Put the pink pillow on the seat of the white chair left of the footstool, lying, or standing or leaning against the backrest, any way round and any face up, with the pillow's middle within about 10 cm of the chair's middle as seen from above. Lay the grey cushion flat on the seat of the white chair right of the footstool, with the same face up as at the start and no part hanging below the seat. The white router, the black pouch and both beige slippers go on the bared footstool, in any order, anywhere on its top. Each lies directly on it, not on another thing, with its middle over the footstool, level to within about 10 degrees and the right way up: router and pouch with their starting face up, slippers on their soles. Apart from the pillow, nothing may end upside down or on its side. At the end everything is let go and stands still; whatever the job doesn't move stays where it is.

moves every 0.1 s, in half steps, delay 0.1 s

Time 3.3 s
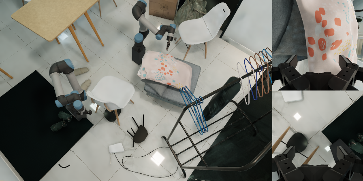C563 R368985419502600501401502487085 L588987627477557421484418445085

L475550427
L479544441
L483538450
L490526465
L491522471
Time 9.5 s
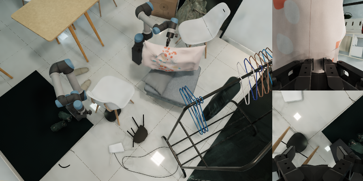C563 R368985419502600501401502487085 L575917581475557422482418445015

hold
hold
hold
hold
hold
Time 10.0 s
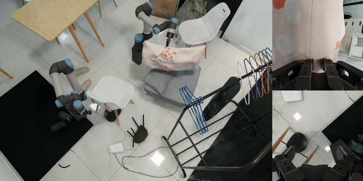C563 R368985419502600501401502487085 L575917581475557422482418445015

hold
hold
hold
hold
hold
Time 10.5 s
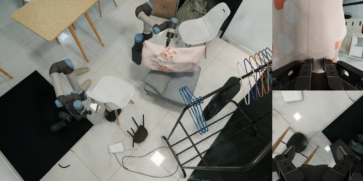C563 R368985419502600501401502487085 L575917581475557422482418445015

hold
hold
hold
hold
hold
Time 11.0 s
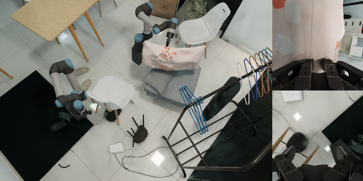C563 R368985419502600501401502487085 L575917581475557422482418445015

hold
hold
hold
hold
hold
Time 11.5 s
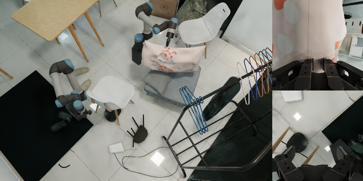C563 R368985419502600501401502487085 L575917581475557422483418445015

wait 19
L508500509500496500490
L517502517500492500490
L539502538498482498490
L552502552498474498490
L576500576496462499490
L589502590496456499490
L604502606494450499490
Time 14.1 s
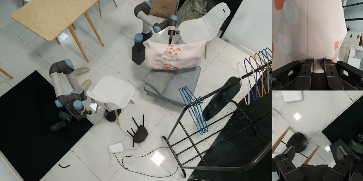C563 R368985419502600501401502487085 L586918591490557418493418444014

L607502611494448499490
L610502617494446499490
L610504617495444497490
L605506622495442497490
L599508625495442497490
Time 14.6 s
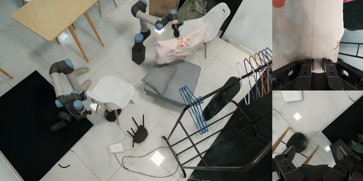C563 R368985419502600501401502487085 L611919616525553419515415449014

L590512632495440497490
L585514635495438497490
L575518641495436497490
L570520644496434499490
L560524648498434498490
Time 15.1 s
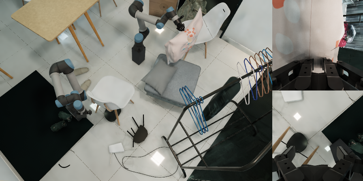C563 R368985419502600501401502487085 L631923645561550438535414464015

L555524651499432496490
L547526654499432496490
L543528653499432496490
L541528653497432496490
L541528653499432496490
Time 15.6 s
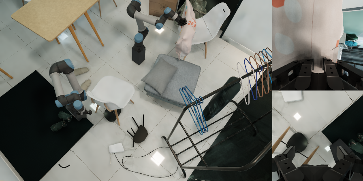C563 R368985419502600501401502487085 L643929679584549477547413486015

L549528650500434498490
L554532645500438498490
L573528625498450500490
L586524611498458500490
L606518583498474502490
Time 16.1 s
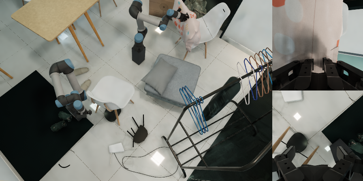C563 R368985419502600501401502487085 L656936710586548518547412509015

L611516566500482502490
L616512547499494504490
L614510539
L611512533497502507490
L609512532497502509490
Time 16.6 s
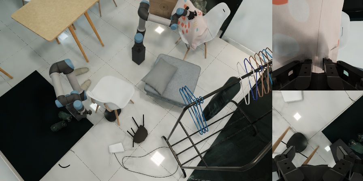C563 R368985419502600501401502487085 L682939722583550525548414515015

L605510530498502511490
L602510529498502513490
L598510527498502513490
L596510528496502513490
L594510528496504513490
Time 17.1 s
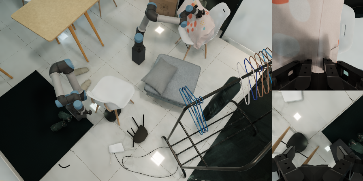C563 R368985419502600501401502487085 L705941728578558522556419516015

L594510528497504515490
L590510527497504515490
L588512525497502515490
L577510523498504513490
L569508520498504511490
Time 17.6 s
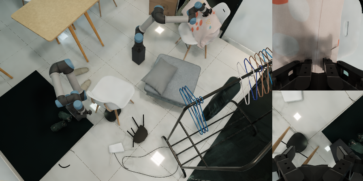C563 R368985419502600501401502487085 L726943733572567518565426516015

L547508516499502508490
L535508514499500506490
L516506509
L507506507
L499506504
